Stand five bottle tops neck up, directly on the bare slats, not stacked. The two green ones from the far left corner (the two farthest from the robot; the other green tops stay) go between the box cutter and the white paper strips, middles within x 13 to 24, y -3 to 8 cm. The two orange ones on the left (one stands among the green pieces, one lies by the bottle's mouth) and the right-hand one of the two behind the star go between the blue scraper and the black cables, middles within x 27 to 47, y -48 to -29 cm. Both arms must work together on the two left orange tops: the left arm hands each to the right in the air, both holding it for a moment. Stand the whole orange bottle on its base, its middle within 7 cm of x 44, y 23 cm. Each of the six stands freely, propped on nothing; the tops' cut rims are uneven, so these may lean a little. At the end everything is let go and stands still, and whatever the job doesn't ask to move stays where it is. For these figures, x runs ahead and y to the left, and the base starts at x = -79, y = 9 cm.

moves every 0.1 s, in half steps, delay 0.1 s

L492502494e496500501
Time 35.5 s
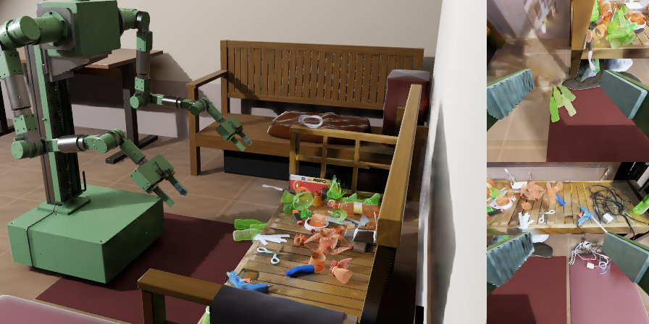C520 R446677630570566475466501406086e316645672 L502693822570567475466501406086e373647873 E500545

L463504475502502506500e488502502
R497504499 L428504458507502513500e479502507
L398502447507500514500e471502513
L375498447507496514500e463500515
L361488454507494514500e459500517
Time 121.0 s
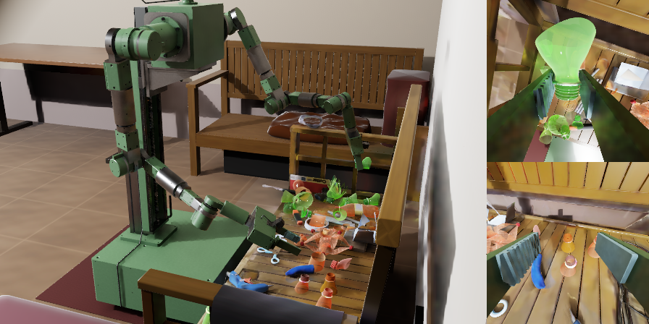C520 R542695585588548495494501400068e412644638 L614679720527596505497506400029e541626780 E500545

L499490496
hold
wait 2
L494506496499500503500e497502499
L479520482492502507500e489508498
L459538466484502514500e478516497
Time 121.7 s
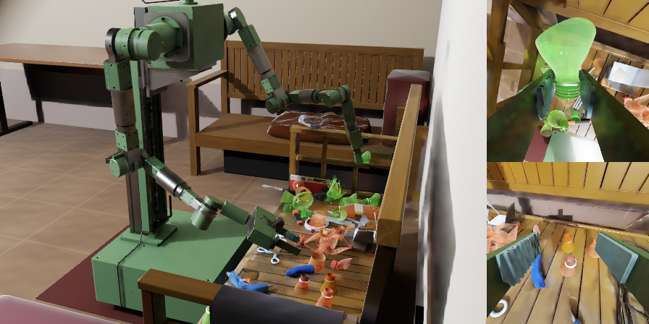C520 R542695585588548495494501400068e412644638 L612676718526596504497505400029e541625778 E500545

L436552448478504522500e470522493
L413564431472504529500e459526491
L396566417465502533500e451532492
L378562404457500536500e440536491
L366552394450496540500e429538490
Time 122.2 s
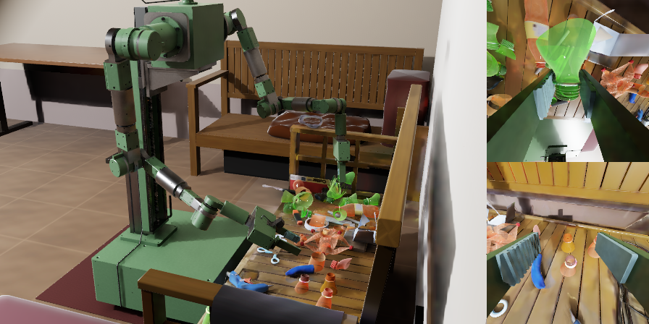C520 R542695585588548495494501400068e412644638 L590690700502597477497477403029e531632776 E500545

L362536389447492543500e424536488
L366518387443484545500e418534488
L378500392444476547500e411532488
L393486397442470547500e404528486
L414474411444462547500e401524488
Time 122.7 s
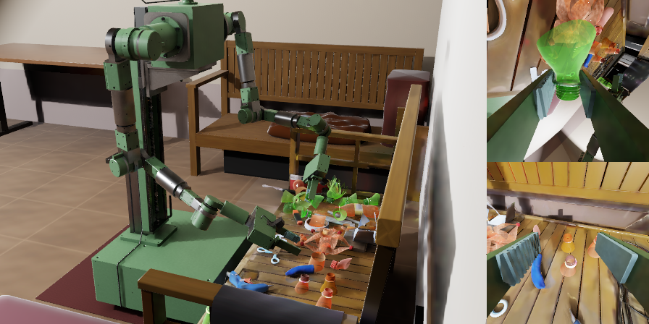C520 R542695585588548495494501400068e412644638 L557695670475566430528436429029e510641773 E500545

L440470430449454549500e399518488
L465472448453448548500e399512488
L488482470459444548500e399506488
L502496495466440550500e401500488
L515512518472440548500e405496488
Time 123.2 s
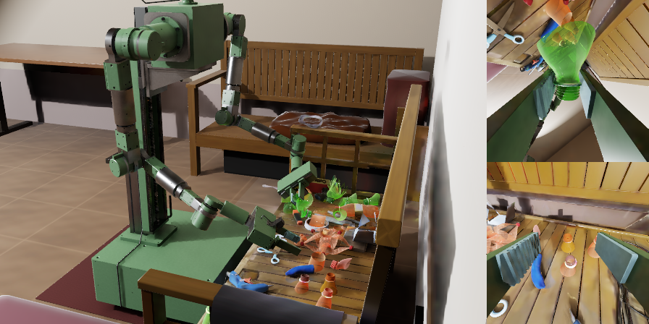C520 R542695585588548495494501400068e412644638 L547688656498519402578439486029e484644770 E500545

L519532536478440548500e411492488
L518550551485442548500e416488489
L509562563490446544500e423484491
L502568567493450541500e431484490
L492568568496456537500e440482491
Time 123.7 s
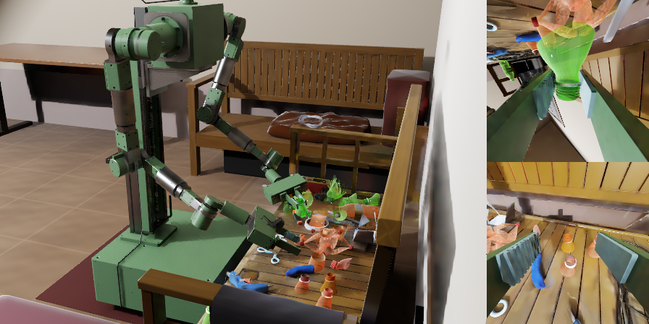C520 R542695585588548495494501400068e412644638 L552699668544512411588478541029e462642767 E500545

L485564562496464533500e449484492
L483554550498472526500e462488494
L486540539500480519500e472490497
L491522522499488511500e482494498
L497510510501494504500e493498498
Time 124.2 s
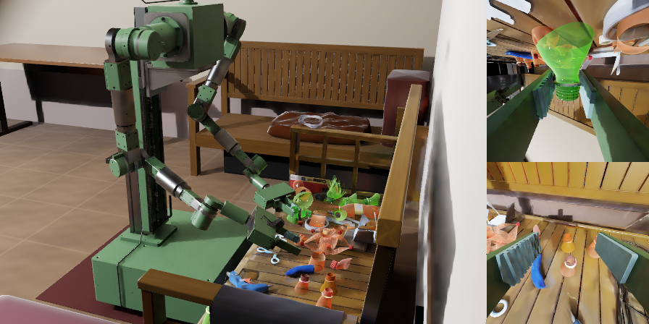C520 R542695585588548495494501400068e412644638 L549713681563524426576500564029e451638765 E500545

hold
hold
hold
hold
L498512501
L498524501
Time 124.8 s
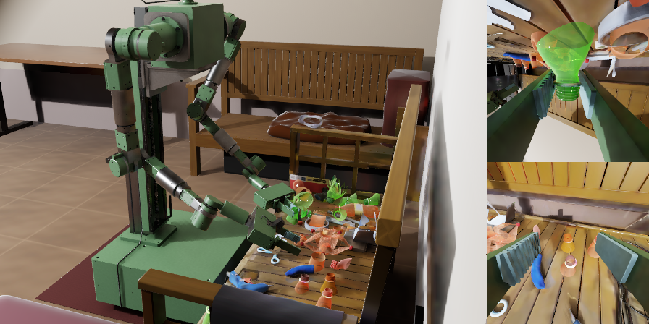C520 R542695585588548495494501400068e412644638 L548714682564525427575500566029e450638765 E500545

L500526500502502499500e526512514
L500526500e528514520
L501524504
L503516501
L502514499
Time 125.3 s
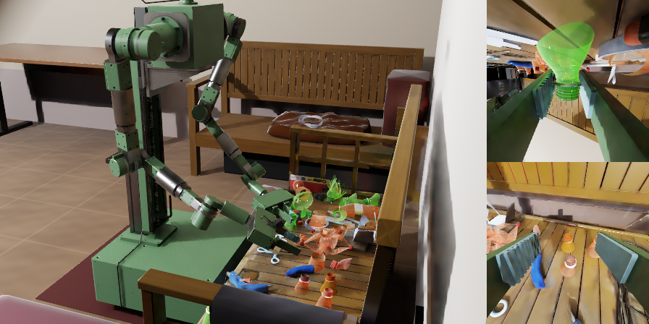C520 R542695585588548495494501400068e412644638 L547721682563526427576500565029e455640766 E500545

L500508500e514508516
L502502499e508510523
L501502502500500500524
L500500500502500499524
L500500500502500499511
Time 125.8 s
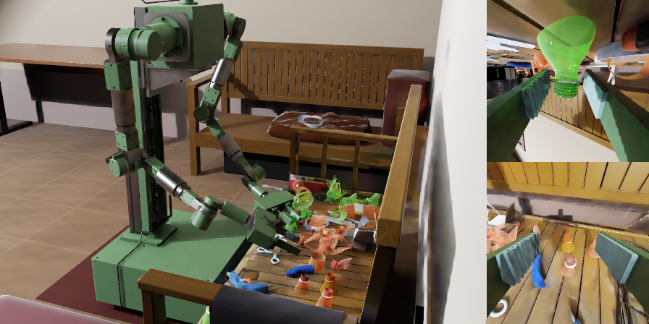C520 R542695585588548495494501400068e412644638 L548722682564525427575500566048e457641768 E500545

hold
hold
hold
L500470500
L500440500
L485424512500500500495
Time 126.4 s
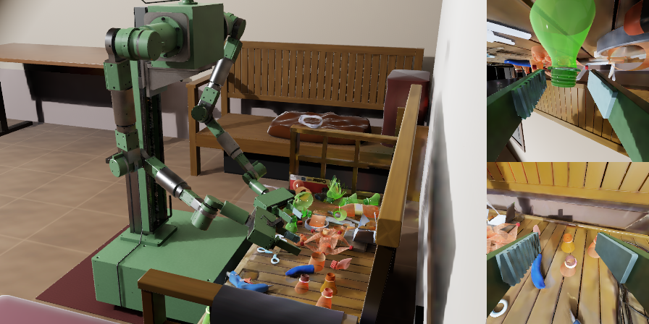C520 R542695585588548495494501400068e412644638 L549717682564525427575499566053e455641772 E500545

L477416525500500500495
L472412529e464502612
L472414529e483504618
L482452517
L491494505
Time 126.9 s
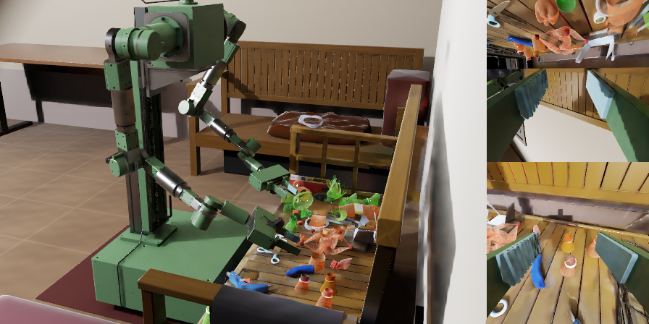C520 R542695585588548495494501400068e412644638 L544695687563525427576499565049e445641793 E500545

hold
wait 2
L512504504500498500500e505502496
L544516517505490502500e518506490
L583530533510480505500e536512481
L620540548515474507500e556518472
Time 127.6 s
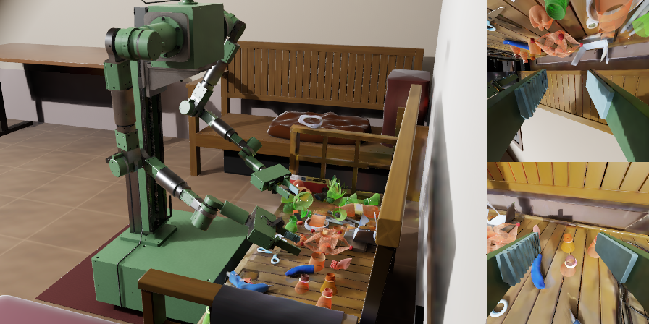C520 R542695585588548495494501400068e412644638 L549698690567528431572498569049e448642794 E500545

L649546565517464511500e573520466
L665542581517458513500e584518456
L672536593522456514500e594514453
L664532596516450522500e603508450
L655522599513448525500e610502445
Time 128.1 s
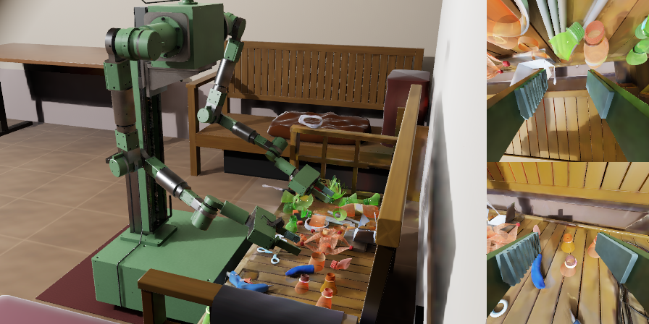C520 R542695585588548495494501400068e412644638 L590710712581548466543492590049e468646784 E500545

L632510594509450526500e608492446
L610502585507452527500e607486449
L588496571503456528500e605478449
L563490555500460530500e596472452
L548480534497466528500e588470455
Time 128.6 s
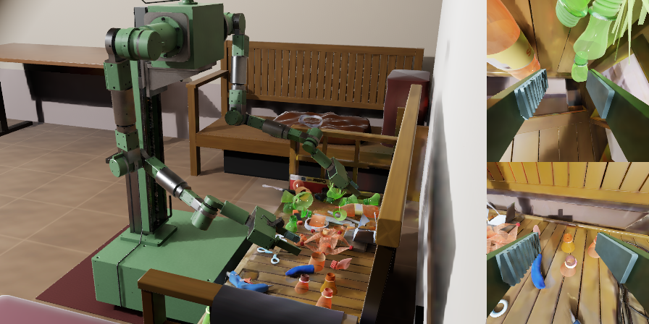C520 R542695585588548495494501400068e412644638 L619714736571570506501491600049e496643770 E500545

L530482519496470527500e575468460
L518482509497478522500e561472469
L510484503498486518500e543478479
L506488498497492510500e525486487
L501494497e507496496
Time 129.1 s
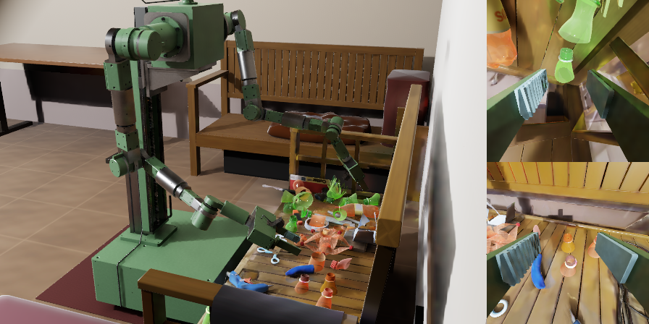C520 R542695585588548495494501400068e412644638 L625710741552583517482491598049e512636762 E500545

hold
hold
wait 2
L500510500
L502518499499500503500
L502516499
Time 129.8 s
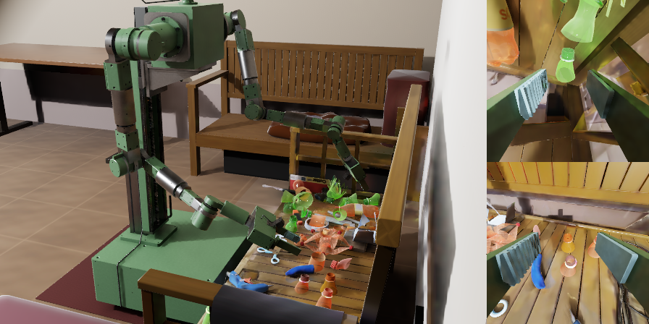C520 R542695585588548495494501400068e412644638 L625711740551585517481491598049e514636762 E500545

L503514501501500504500
L503512501e522498520
L502512499499500503500e519502523
L501512502
L501510502
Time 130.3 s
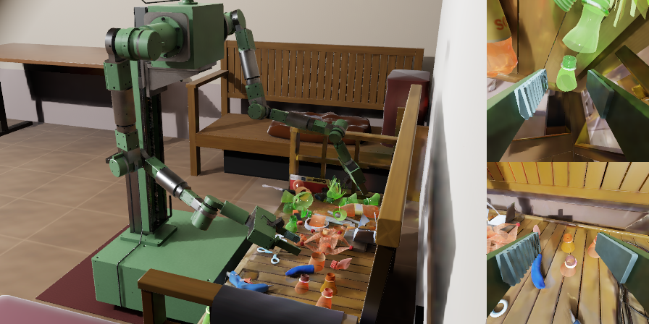C520 R542695585588548495494501400068e412644638 L625715740548586517482491598049e517635764 E500545

L500508500
L502508499499500503500
L503508501
L503508501
L500508500
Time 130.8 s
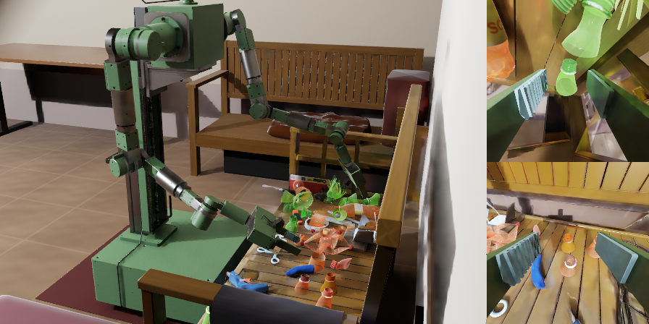C520 R542695585588548495494501400068e412644638 L625718740547587516482491598049e519635764 E500545

L500508500501500502500e513498508
L502508499e516496509
L503508501
L500508500499500503500
L500508500
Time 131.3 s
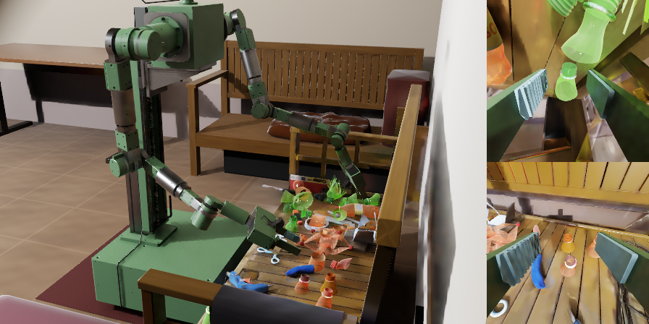C520 R542695585588548495494501400068e412644638 L625720740546587516482491598049e521634766 E500545

L502504499
hold
hold
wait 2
L502504499
L503508501
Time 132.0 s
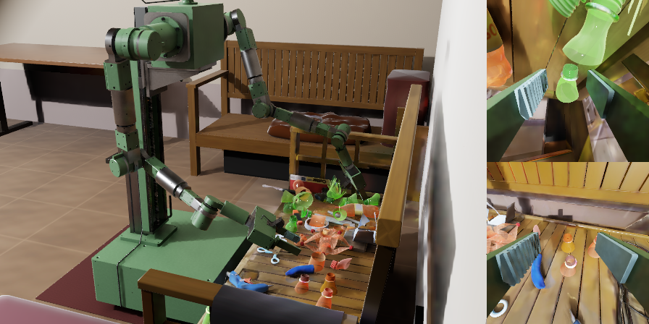C520 R542695585588548495494501400068e412644638 L625721740545588516482491598049e522633766 E500545

L503508503
L505508502
L504506501
L504506501
L504506501
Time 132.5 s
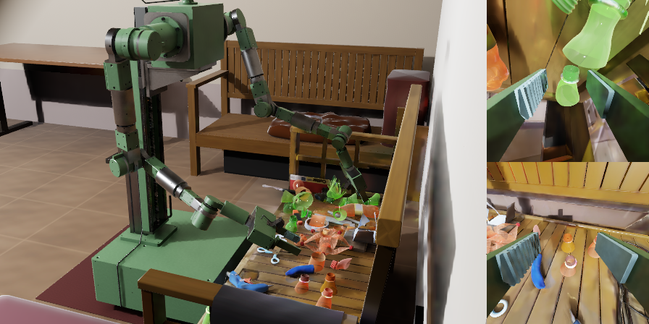C520 R542695585588548495494501400068e412644638 L626723740545588516482491598049e524633766 E500545

L503506503
L505506502
L504508501
L504508501
L503508501
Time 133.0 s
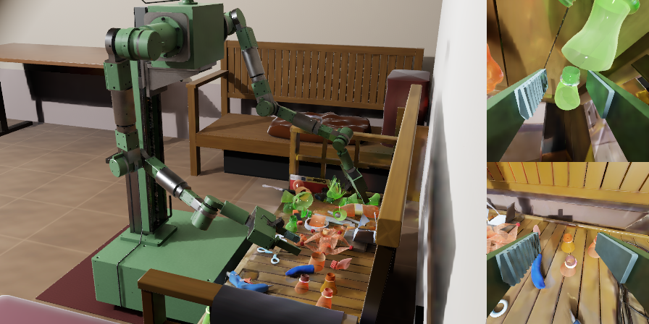C520 R542695585588548495494501400068e412644638 L627725740545588516482491598049e526632766 E500545

L504506501
L504508501
L505508502
L505506502
L504506501
